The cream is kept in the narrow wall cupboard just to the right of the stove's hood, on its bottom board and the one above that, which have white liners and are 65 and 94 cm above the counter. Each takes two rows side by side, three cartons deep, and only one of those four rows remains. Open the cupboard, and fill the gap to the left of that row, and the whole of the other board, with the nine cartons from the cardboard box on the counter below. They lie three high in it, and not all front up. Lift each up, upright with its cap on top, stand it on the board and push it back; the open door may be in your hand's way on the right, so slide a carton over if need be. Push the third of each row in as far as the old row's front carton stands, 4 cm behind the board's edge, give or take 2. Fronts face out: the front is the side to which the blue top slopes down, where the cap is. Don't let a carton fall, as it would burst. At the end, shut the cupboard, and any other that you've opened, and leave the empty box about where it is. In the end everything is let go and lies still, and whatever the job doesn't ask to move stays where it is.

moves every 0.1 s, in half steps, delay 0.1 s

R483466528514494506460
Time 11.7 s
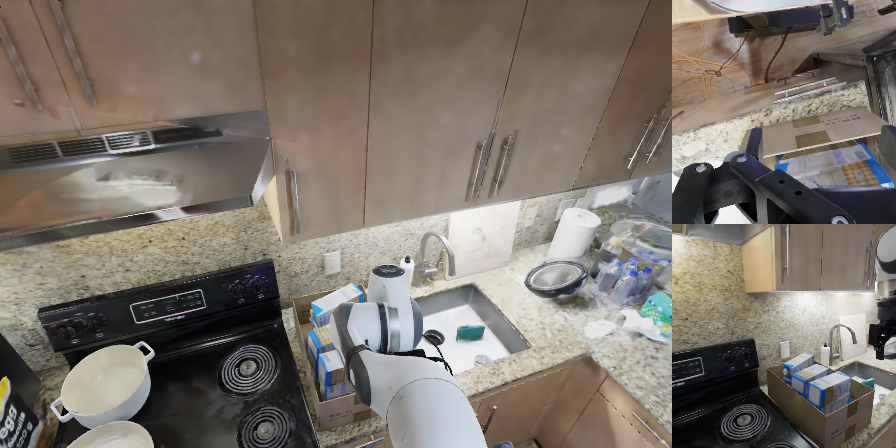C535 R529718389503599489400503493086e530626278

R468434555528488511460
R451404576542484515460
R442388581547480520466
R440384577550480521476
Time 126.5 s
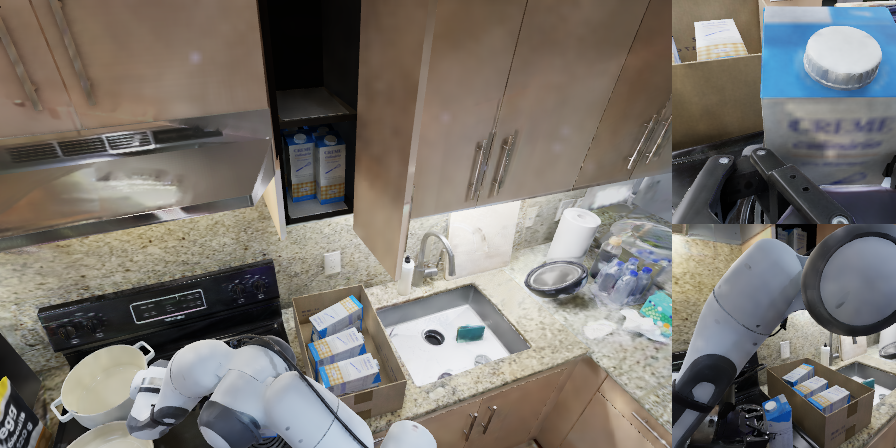C535 R444765401594534505505500400067e459665353

R504504499
R504504499
R504504499
R504504499
R504504499
R504504499
R504484499
R504466499
R505428503498496501490
R508390506498494501490
R518346520495480504490
R522352519497480503490
R535328528495470504490
R534360518496476501490
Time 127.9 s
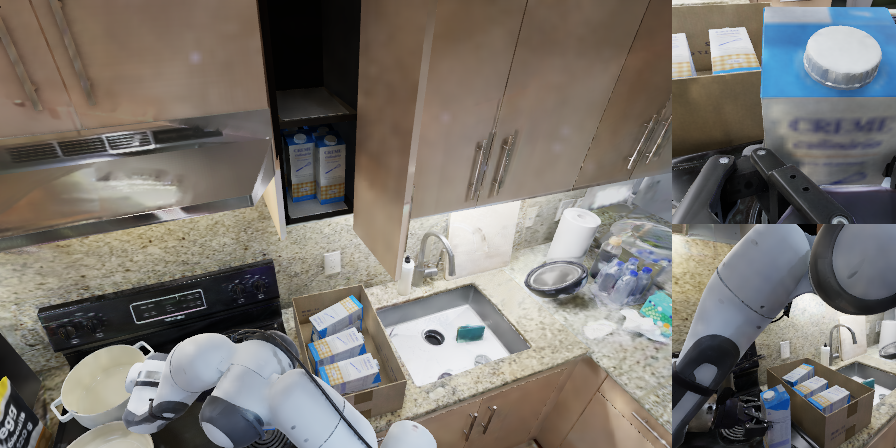C535 R444753404593537510512498401067e462658351

R543350527494466502490
R546340537493456504490
R542364532495462504490
R546350533495458505490
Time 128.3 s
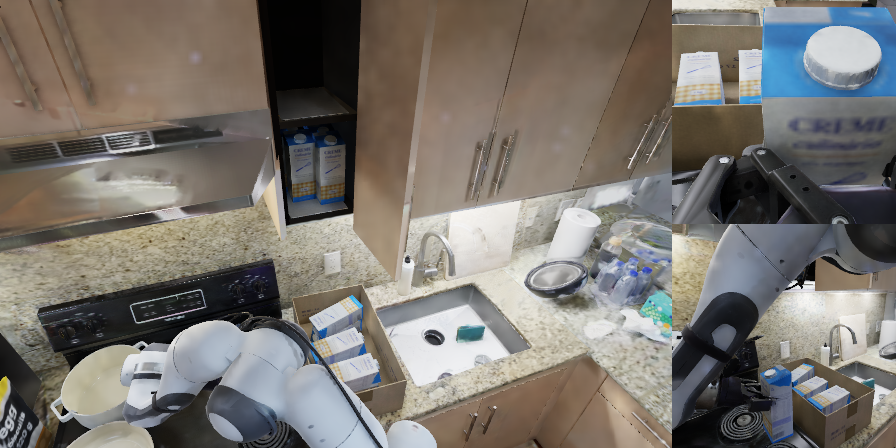C535 R446739409590538522526495404067e469646348

R549338536496452507490
R542364530497460505490
R546352533498456507490
R548344537495450505490
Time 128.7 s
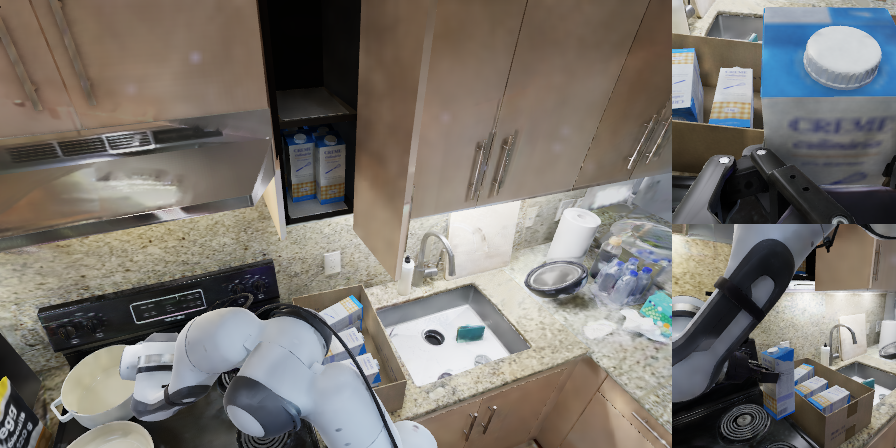C535 R450725414584541535542493409067e481633343

R552328544496442507490
R546356531499454504490
R549350528500452506490
R548346530500446506490
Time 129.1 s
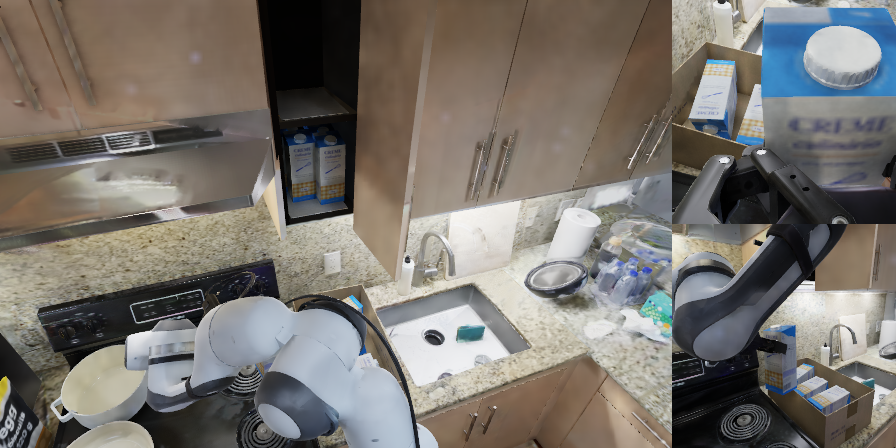C535 R454708420574545550559492420067e496622337

R548334537502440506490
R542360526503452503490
R547352520505450503490
R548348522505446503490
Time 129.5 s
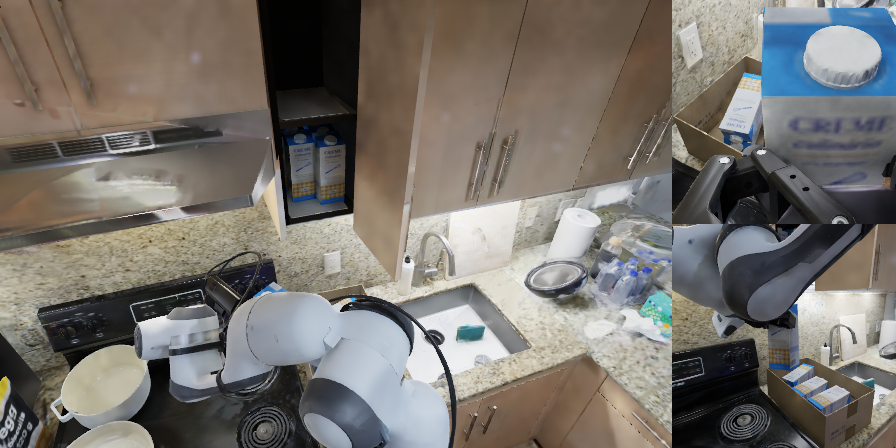C535 R458693425561547563575492434067e513616329

R547334528507438504490
R543360519507452504490
R549352518507450504490
R548348516509446504490
